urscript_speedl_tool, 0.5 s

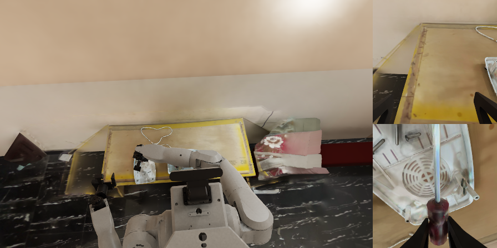R -326 1415 581, -13 97 19, -96 -17 22, 21. L -533 1359 439, -10 40 91, 99 1 10, 89. Camera 1514, -2 86 51, 100 2 0

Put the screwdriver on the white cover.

speedl(in_tool([0.018, -0.012, 0.087, 0.00, 0.00, 0.00]), a=5) # right
rq_move(255) # right
speedl(in_tool([0.000, 0.000, 0.000, 0.00, 0.00, 0.00]), a=5) # left
rq_move(2) # left
